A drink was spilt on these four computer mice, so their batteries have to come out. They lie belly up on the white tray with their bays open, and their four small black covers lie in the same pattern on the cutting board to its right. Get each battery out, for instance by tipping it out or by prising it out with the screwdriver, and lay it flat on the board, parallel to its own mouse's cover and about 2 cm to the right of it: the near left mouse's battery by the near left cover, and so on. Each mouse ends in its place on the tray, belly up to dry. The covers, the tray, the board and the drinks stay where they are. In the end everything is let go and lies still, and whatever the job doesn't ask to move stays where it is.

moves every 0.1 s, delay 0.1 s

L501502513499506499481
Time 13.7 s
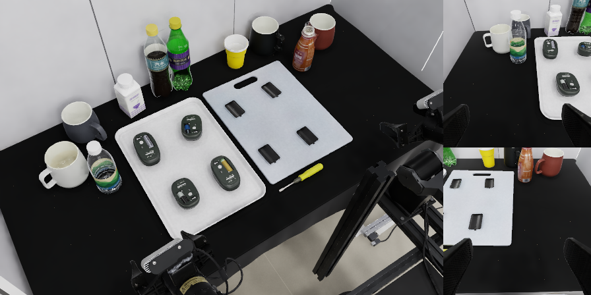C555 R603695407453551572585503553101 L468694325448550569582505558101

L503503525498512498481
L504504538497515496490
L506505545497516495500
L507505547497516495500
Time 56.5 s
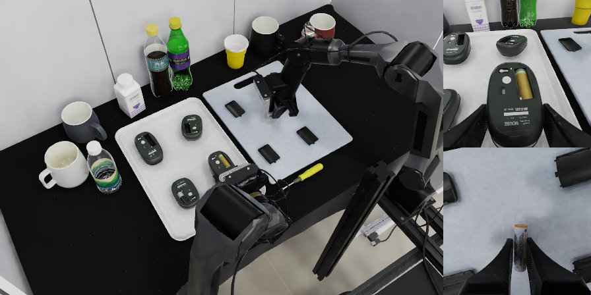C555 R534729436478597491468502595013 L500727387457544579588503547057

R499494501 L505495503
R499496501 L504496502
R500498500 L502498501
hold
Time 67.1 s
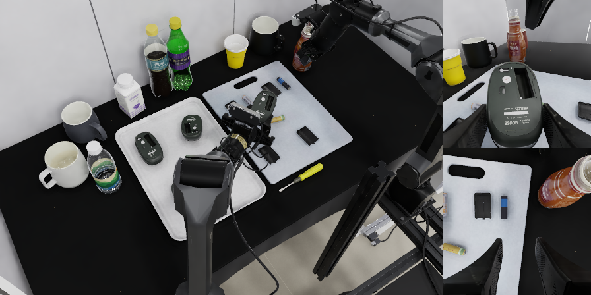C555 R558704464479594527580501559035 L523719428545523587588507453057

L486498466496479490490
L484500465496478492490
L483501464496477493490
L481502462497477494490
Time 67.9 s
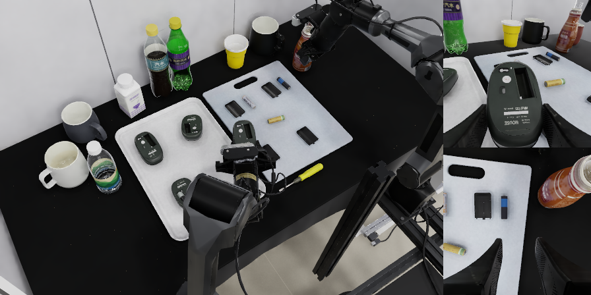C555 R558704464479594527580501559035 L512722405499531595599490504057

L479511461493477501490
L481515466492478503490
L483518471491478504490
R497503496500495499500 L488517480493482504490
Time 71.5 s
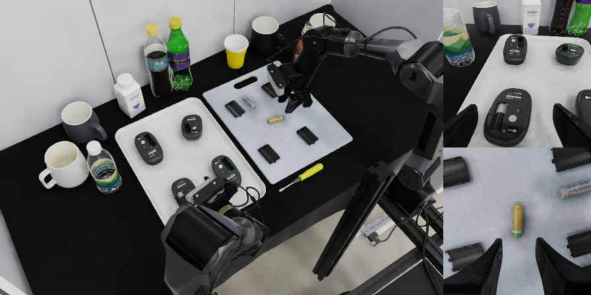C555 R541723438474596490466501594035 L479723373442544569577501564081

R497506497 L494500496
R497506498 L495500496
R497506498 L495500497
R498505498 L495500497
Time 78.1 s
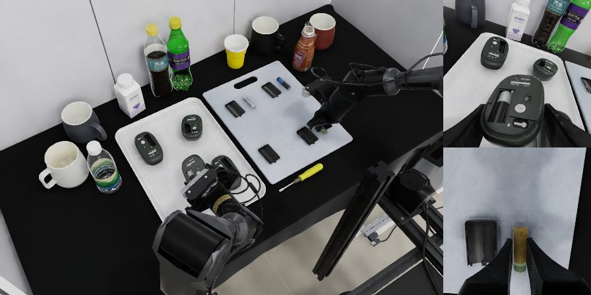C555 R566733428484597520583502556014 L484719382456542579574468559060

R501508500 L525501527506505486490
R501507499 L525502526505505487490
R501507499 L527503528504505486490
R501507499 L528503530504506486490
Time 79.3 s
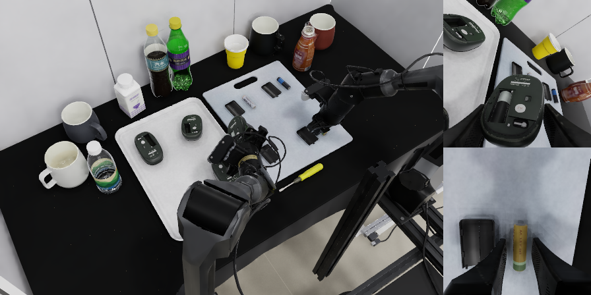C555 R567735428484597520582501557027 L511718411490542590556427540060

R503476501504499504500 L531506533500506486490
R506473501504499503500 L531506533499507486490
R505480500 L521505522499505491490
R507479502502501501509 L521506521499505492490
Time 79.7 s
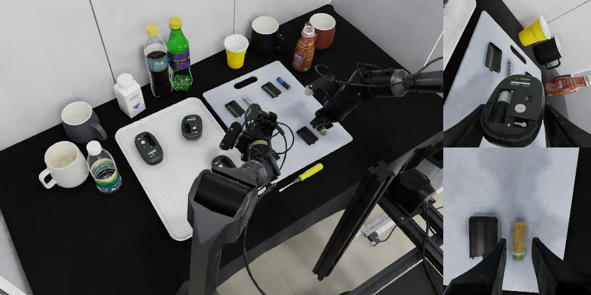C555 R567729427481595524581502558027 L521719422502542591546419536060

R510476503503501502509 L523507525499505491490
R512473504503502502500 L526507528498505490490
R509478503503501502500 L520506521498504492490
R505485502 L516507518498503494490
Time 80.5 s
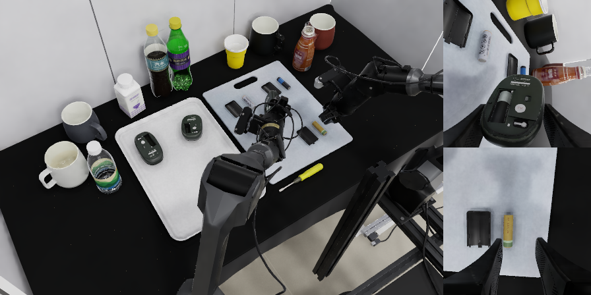C555 R571722428480594527582501558035 L534721435517541589535413534060

R500493502 L507505509499501497490
R499494501 L506505508499501498490
R499497501 L505505508499501498490
R500498500 L505505507499501498490
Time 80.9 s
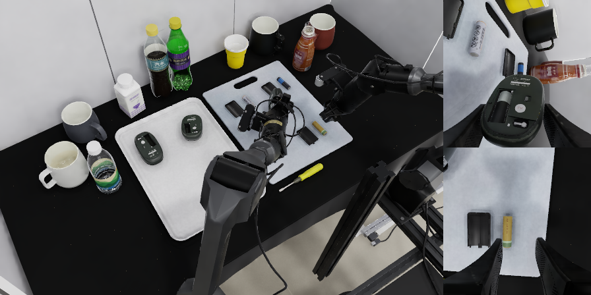C555 R571721429479594528582501558035 L536722438519541589532412534060

L505505507499501498490
L503504505494493479490
L501504503489484459490
L499503502486477445490
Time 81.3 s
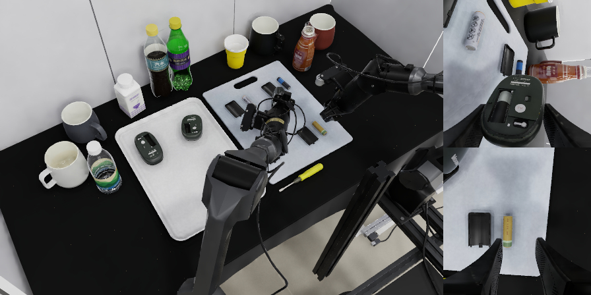C555 R571720429479594528582501557035 L538723440521541589520409537060

L499504502485475440490
L499503502489483459490
L498503502494491479490
L498503501498497494490
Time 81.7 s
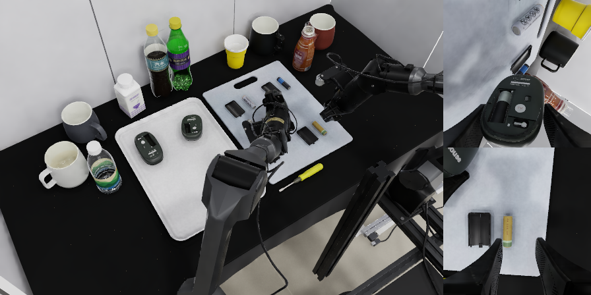C555 R571720429479594528582501557035 L538723440521541589460421546060

L498503501
L499503501
L499503501
L499502501
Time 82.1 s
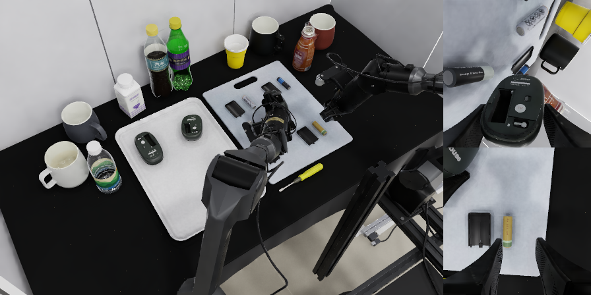C555 R571720429479594528582501557035 L538723440521541589457423546060

L499502501
hold
hold
hold
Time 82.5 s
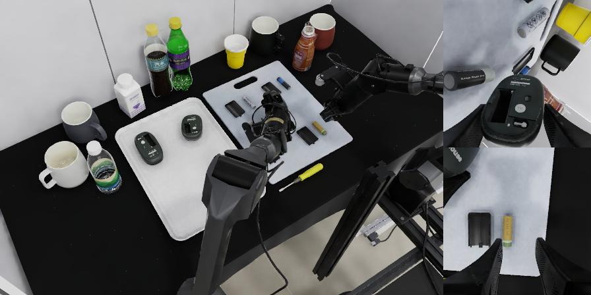C555 R571720429479594528582501557035 L538724440521541589457423546060

hold
L500495500
L499490500
L500491500505509520490
L500492499510518541490
L500493499513524555490
L500493499515526560490
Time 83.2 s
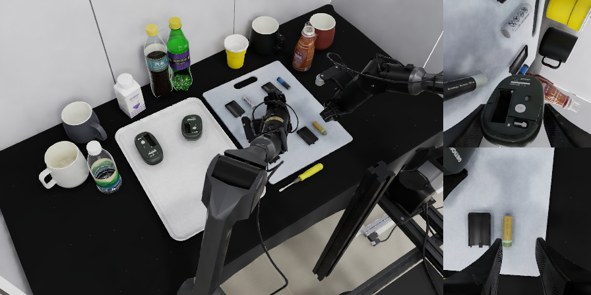C555 R571720429479594528582501557035 L538723440521542588483412545060

L490491488510516544490
L480488478506506527490
L473488470504498515490
L470491467503496511490
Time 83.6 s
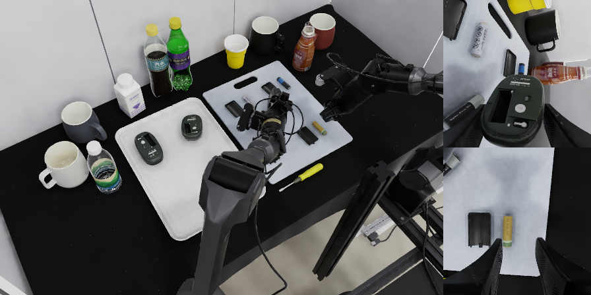C555 R571720429479594528582501557035 L534721437518543589532412536060

L470493466502495511490
L471493465502495511490
L481494476502497508490
L481495475502497508490
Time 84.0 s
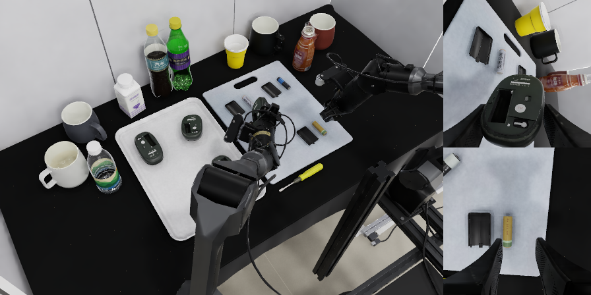C555 R571720429479594528582501557035 L524719426508543590539416537060

L478497471501496510490
L473497466501495512490
L481498476501497508490
L480498475500497509490
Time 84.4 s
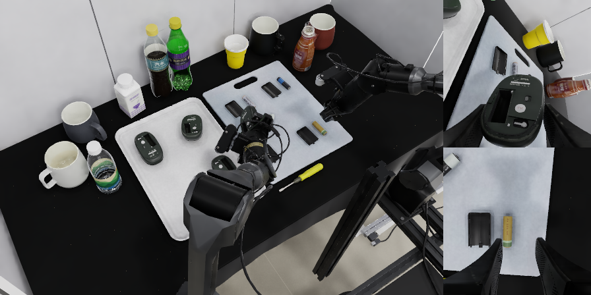C555 R571720429479594528582501557035 L516718418499543590545419538060

L478498471500496511490
L472499466500495513490
L480499475500496509490
L479499475500497510490
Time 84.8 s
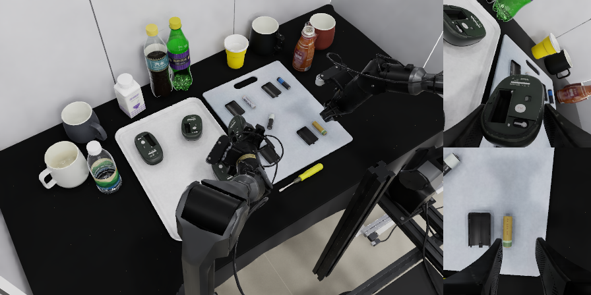C555 R571720429479594528582501557035 L509718410490542590551425541060

L477499471499497512490
L472501465498496514490
L480501475499497510490
L479501475498497511490
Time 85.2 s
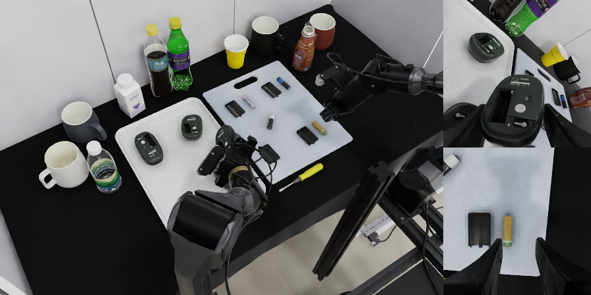C555 R571720429479594528582501557035 L501718401482542589558431544060

L477501471498496513490
L472503466497496515490
L469505464496495516490
L468506464495495517490
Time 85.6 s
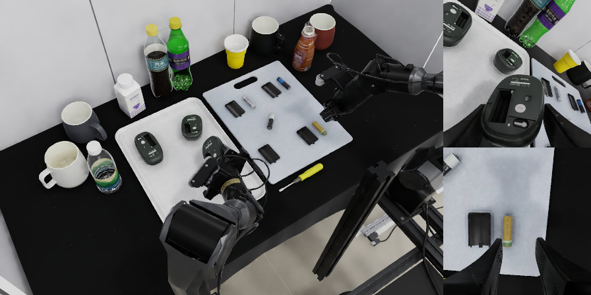C555 R571720429479594528582501557035 L493718392472541587564440549060

L473505468495496516490
L473508468493496517490
L472511467491496519490
L479509475493497515490
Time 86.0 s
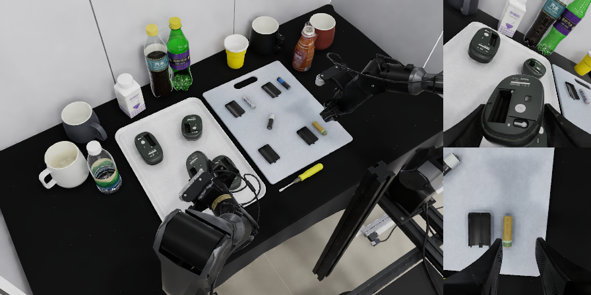C555 R571720429479594528582501557035 L484720382461541582570455556060

L482512479491498515490
L485517481489499517490
L486523482486499519490
L488525484485499520490
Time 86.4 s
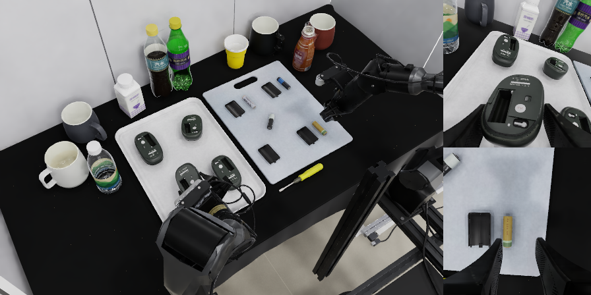C555 R571720429479594528582501557035 L479724376452541577574473561060

L491522488486500516490
L492519490488500513490
L494514492491501510490
L495511493494501508490
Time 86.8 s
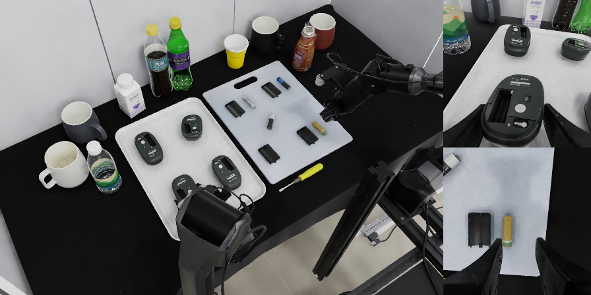C555 R571720429479594528582501557035 L476731374445544571577493564060

R491501500497505499500 L497506495496500505490
R482503500494509498500 L498503496498500504490
R472505500492515497500 L498502496498501503490
R468508500491519495500 L498501497
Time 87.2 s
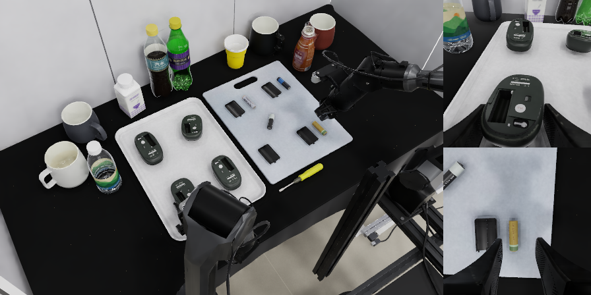C555 R567720429480595526585504552035 L476733373443544569577499564060

R466509500493521495500 L499500497499501502528
R466509500494523495500 L498500497499500502528
R468509500496523495500 L498500497499500502522
R469509500498524495500 L499501497499500501505
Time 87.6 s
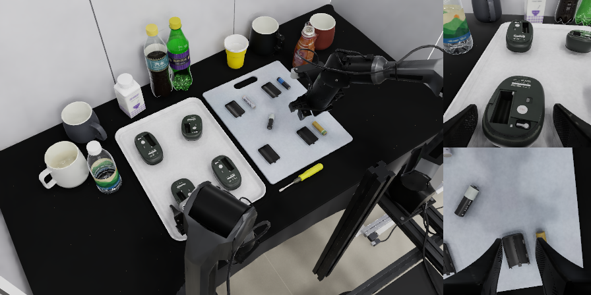C555 R554721429489597522595504531035 L476733373443544570577499564084

R470509500499524496500 L499494497502501499500
R471509501500524496500 L499486498504501497500
R475508501501521497500 L500472500506502499500
R480507500502518497500 L500465500505503501500
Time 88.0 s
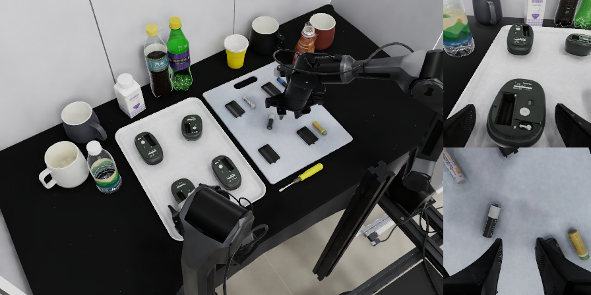C555 R542723429496597523600503505035 L475730372444543571578497563086

R485506500502515498500 L500466500503502502500
R490506500502511498500 L500473500502502501500
R492506500502509498500 L499478504501500501500
R493506500502508497500 L500480507501499501500
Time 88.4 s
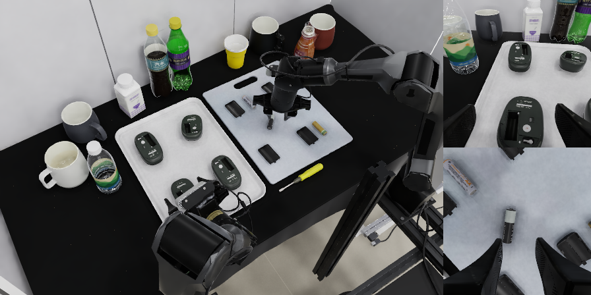C555 R536724429500597525599503489035 L475720372444539573579498561086

R494505500502507497500 L500483508
R496505500502506497500 L499485507500498500500
R497505500501505498500 L498487507
R497505500501505498500 L498488507
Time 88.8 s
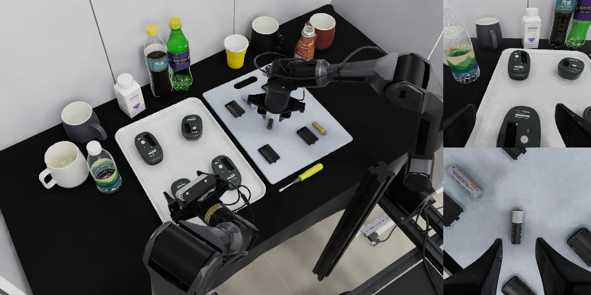C555 R533725429502597526598503481035 L474716373443538572579501562086

R497505500501505497500 L498489506501499499500
R497505500502505497500 L500489506
R499505500502503497500 L501491506501499498500
R501504500501502497500 L501493505
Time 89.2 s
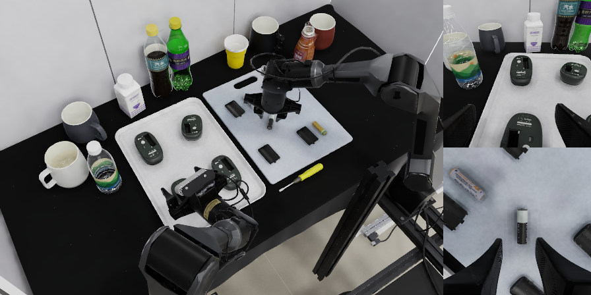C555 R531725430503596527597504476035 L473713374441537571578503563086

R502504499 L501495504
R502504499 L501496504
R503505499 L502496504502500497500
R503505499 L502496504502500497500
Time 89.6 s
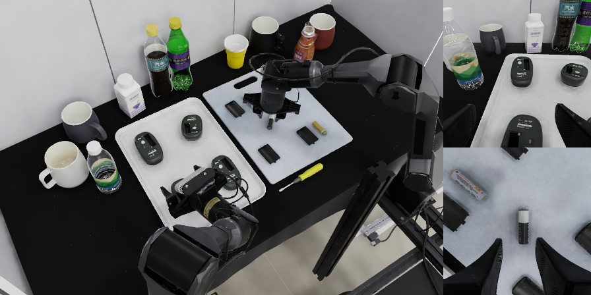C555 R531725430503596527597504475035 L473713374440538571577503563086

R502504500 L502496504502500497500
R502502500 L502497503
L502499502
hold
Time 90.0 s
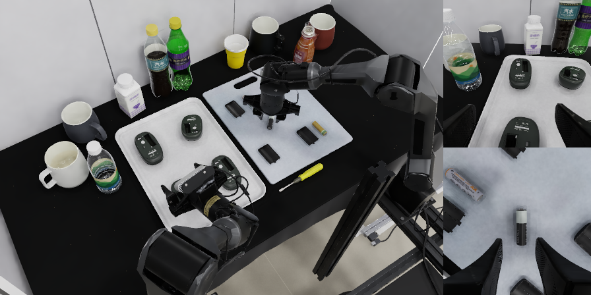C555 R531726430505596527597502475035 L473712375441537571577501564086

hold
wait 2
R502511507499500501500
R504521514498501501500
R504520513
